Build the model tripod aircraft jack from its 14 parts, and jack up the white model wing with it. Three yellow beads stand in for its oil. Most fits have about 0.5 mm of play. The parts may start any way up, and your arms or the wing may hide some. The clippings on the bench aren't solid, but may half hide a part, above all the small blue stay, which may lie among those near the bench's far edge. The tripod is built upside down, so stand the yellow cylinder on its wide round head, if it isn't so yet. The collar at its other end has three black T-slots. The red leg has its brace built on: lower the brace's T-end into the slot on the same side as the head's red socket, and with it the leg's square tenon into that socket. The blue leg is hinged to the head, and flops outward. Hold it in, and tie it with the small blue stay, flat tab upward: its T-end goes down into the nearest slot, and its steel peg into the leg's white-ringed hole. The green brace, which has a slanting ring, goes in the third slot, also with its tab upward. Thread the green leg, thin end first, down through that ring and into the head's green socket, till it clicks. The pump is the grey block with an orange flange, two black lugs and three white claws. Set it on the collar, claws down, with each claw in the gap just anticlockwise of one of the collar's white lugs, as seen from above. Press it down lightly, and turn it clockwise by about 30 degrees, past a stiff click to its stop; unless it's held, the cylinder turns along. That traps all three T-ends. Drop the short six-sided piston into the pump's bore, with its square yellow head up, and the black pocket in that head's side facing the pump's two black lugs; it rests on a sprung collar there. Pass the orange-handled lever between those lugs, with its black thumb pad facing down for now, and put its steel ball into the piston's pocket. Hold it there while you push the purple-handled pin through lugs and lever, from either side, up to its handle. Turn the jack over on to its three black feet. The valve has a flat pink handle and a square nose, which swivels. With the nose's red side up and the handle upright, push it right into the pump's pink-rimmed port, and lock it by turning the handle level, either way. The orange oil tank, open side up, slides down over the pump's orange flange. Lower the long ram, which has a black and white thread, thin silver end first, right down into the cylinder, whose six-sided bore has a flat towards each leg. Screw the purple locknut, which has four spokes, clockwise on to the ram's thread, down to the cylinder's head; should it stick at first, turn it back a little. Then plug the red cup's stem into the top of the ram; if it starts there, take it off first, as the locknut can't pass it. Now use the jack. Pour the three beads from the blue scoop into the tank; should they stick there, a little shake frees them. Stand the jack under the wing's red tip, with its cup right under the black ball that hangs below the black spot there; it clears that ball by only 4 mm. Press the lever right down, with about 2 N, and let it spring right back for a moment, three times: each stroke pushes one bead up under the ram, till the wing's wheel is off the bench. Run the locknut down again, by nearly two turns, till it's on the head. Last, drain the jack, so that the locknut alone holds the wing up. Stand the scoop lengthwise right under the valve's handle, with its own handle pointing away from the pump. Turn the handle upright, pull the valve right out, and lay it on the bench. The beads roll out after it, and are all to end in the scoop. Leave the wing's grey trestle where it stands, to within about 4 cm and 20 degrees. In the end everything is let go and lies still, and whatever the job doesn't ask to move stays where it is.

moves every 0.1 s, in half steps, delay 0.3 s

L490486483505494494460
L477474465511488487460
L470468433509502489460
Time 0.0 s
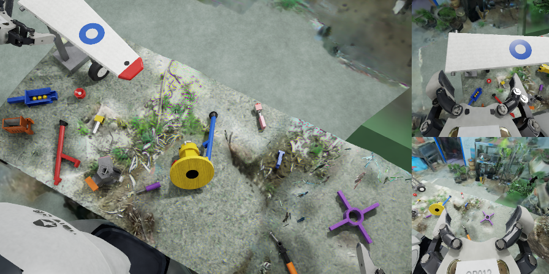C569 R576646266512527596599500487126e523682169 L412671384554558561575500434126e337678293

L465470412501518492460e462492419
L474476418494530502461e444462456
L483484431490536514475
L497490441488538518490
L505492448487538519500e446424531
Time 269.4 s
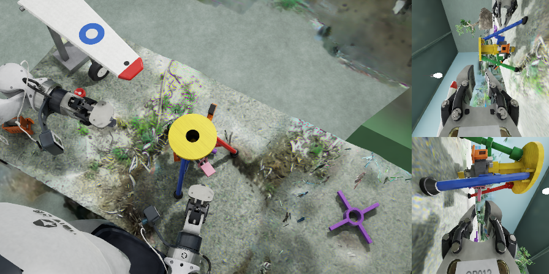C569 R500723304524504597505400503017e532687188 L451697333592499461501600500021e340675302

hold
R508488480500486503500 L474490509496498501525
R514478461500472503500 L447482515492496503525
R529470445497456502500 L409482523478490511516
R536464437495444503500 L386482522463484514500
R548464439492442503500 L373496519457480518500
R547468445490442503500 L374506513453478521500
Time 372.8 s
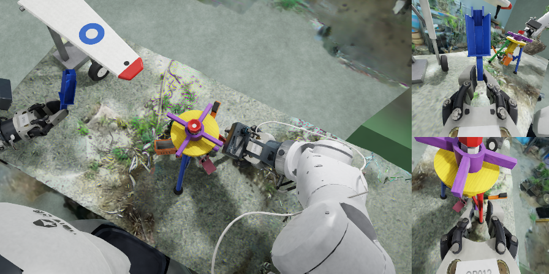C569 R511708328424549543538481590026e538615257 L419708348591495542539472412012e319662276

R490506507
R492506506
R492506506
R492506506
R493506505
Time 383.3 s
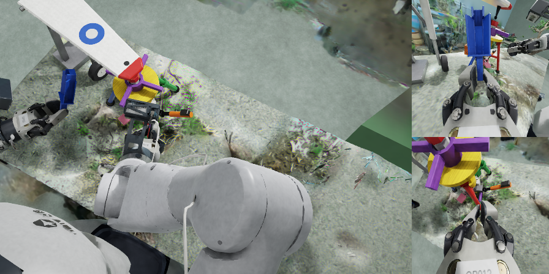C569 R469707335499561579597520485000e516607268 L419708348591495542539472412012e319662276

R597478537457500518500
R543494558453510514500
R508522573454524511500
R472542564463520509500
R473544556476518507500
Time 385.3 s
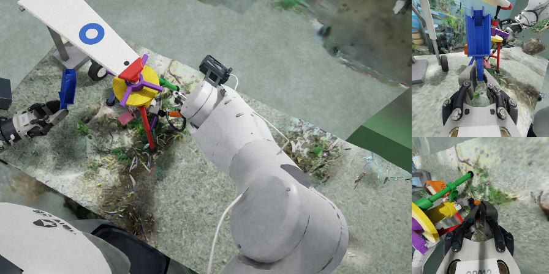C569 R489717352477587544579544457000e526613266 L419708348591495542539472412012e319662276

R511522495e489502508
R509522496e487498509
R509518496
R508512497
R505510497
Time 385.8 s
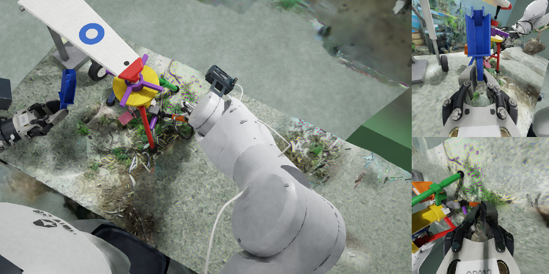C569 R492724350476587544579544456000e526616267 L419708348591495542539472412012e319662276

R503510498
R503512498e486498508
R503514498e484496509
R506512498
R506504501
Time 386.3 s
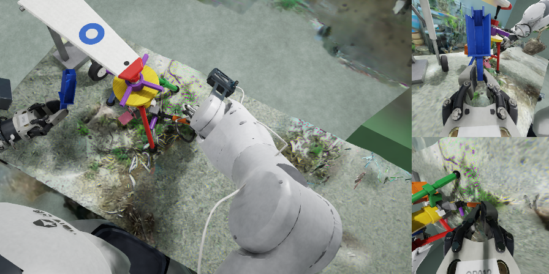C569 R493727350476587544579544456000e525617268 L419708348591495542539472412012e319662276

R502502499
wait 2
R502504499
R502506499
R502508499
R502510499
R502510499e486498508
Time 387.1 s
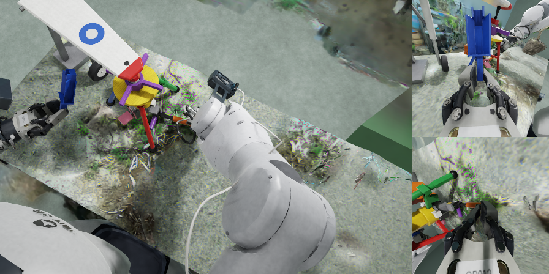C569 R493729350477587544579543456000e523617269 L419708348591495542539472412012e319662276

R502508499e484496509
R503506498
R504506499
R503506500
R500508500
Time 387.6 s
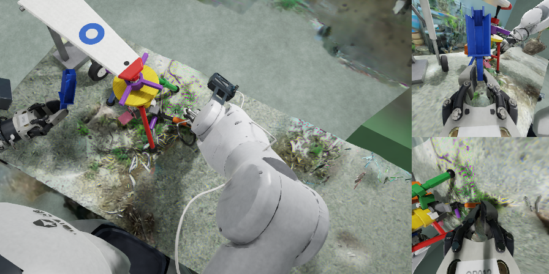C569 R493731349477587544579543456000e522617270 L419708348591495542539472412012e319662276

R500506500e489498505
Re489496505
R500500500
hold
hold
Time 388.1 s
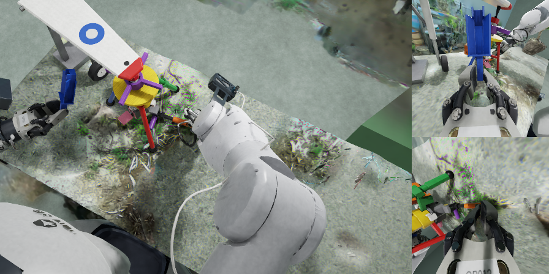C569 R494732350477586545579544456000e521617271 L419708348591495542539472412012e319662276

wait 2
R497476502
R494454502
R484436512
R477432516
R471438518
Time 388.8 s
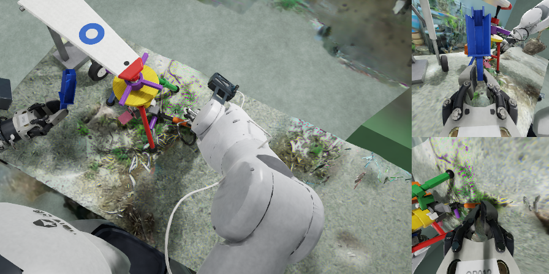C569 R493729349477587544579543456000e520615271 L419708348591495542539472412012e319662276

R470446516
R480470509
R491488504
hold
hold
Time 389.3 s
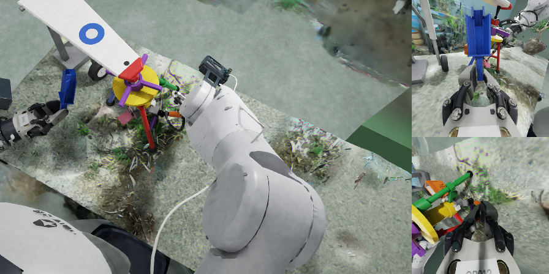C569 R488716352477587544579543456000e517607269 L419708348591495542539472412012e319662276

R500496503
R500496503
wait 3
R509512499
R517524496
R524538488
R524544485
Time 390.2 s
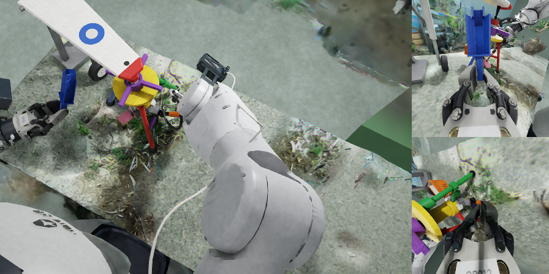C569 R488715353477587544579543456000e517607269 L419708348591495542539472412012e319662276

R522548487
R518550487
R514548488
R510546490
R506534491
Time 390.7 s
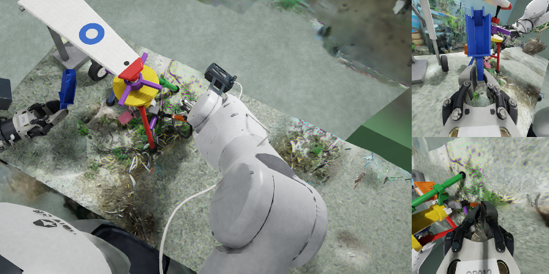C569 R492724351477586545579544457000e519612270 L419708348591495542539472412012e319662276

R504522492
R502512496
R502508496
R499484498
R494460502
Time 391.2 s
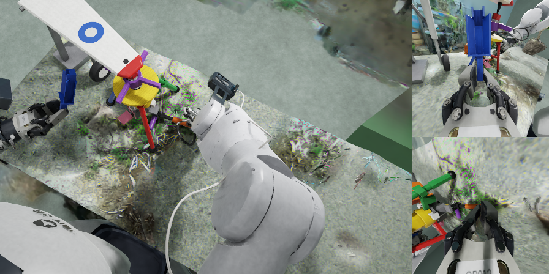C569 R494730350477586545579544456000e520616271 L419708348591495542539472412012e319662276

R485442510e484456492
R478436513e481456491
R474444511
R470450514
R480474507
